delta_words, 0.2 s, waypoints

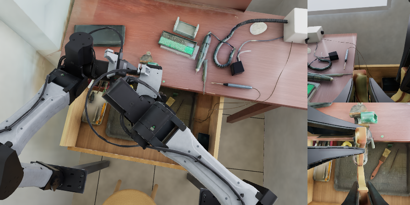R -27 636 154, -5 85 52, 99 12 -10, 9. L -32 638 207, 98 18 -10, -11 3 -99, 17. Camera 871, 0 98 20, 100 0 0

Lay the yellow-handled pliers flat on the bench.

R left 9 down 6 away 21 tipaway 2 ccw 1 tipleft 1 close 9 L left 2 down 12 away 11 tipaway 2 close 17
